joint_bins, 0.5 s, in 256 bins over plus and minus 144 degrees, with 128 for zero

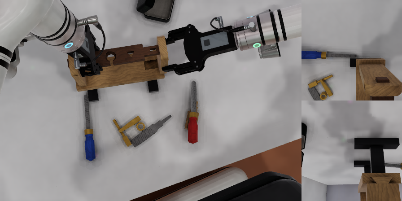R joints 27 98 -110 -37 131 71 61, 368 -80 136, 24 91 -34, -97 25 0, 48. L joints -82 -97 119 41 101 87 -294, 403 52 183, -5 -17 -98, 97 -26 0, 30. Camera 163 46 923, 17 -7 -98, -41 -91 0

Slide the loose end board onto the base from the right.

128 129 128 127 128 126 128 11 128 128 128 128 128 128 128 160
